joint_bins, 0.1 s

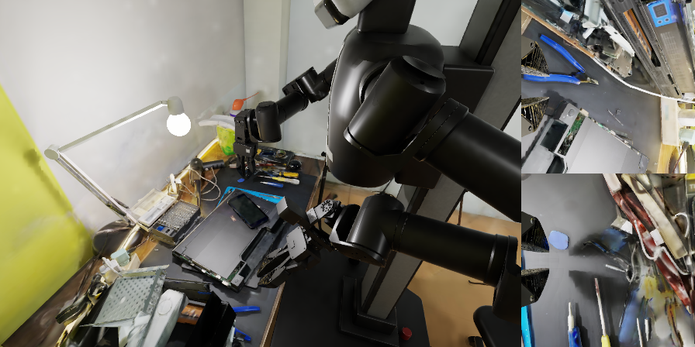R joints -44 -34 74 -107 -147 -76 -77, 393 -156 40, 2 1 -100, -99 14 -2, 17. L joints 66 23 -3 -149 31 23 50, 190 303 100, 63 35 -69, 36 -92 -14, 22. Camera 85 662 717, 23 -76 -61, -96 -29 0

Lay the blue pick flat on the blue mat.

125 131 128 133 123 120 131 47 128 128 128 128 128 128 128 63
